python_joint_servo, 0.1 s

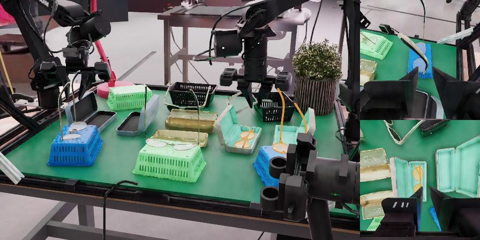R joints 17 97 73 -71 10 113, -52 -184 111, 19 -4 -98, -10 -100 2, 14. L joints -20 60 37 -41 33 48, -170 280 134, -65 -16 -75, -24 97 0, 28. Camera -1178 -266 485, 91 23 -35, 25 -97 0
right.servo_j([0.292, 1.692, 1.274, -1.247, 0.167, 1.970])
right.gripper.move(0.014)
left.servo_j([-0.353, 1.045, 0.639, -0.715, 0.583, 0.841])
left.gripper.move(0.028)

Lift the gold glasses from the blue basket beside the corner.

right.gripper.move(0.015)
left.servo_j([-0.359, 1.049, 0.631, -0.699, 0.582, 0.835])
left.gripper.move(0.000)
